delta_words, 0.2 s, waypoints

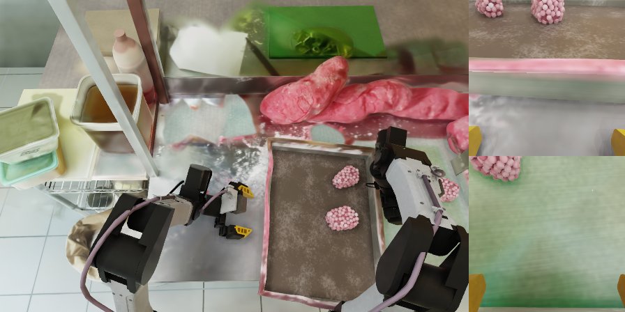R 434 757 253, 57 81 -11, -9 -6 -99, 94. L 35 826 236, 93 36 -8, -8 -2 -100, 93. Camera 851, -1 89 45, 100 1 0

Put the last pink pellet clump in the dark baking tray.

R right 46 up 1 away 32 tipaway 2 tipright 3 open 1 L right 0 tipaway 0 open 1
